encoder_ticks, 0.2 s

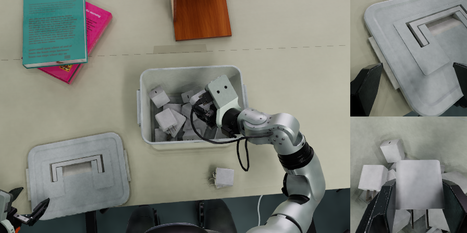R joints -53 -49 10 -10 98 73 -29, 333 -70 133, 58 50 -65, 53 -83 -17, 41. L joints 31 51 47 1 -34 24 -72, 145 350 44, 67 -43 -61, -38 -90 22, 78. Camera 78 7 918, 28 -1 -96, -5 -100 0
1440,1487,2160,1932,3158,2874,1716,41,2398,2625,2579,2061,1665,2326,1228,78

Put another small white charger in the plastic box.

1420,1523,2196,1944,3127,2864,1707,27,2398,2625,2579,2061,1665,2326,1228,79
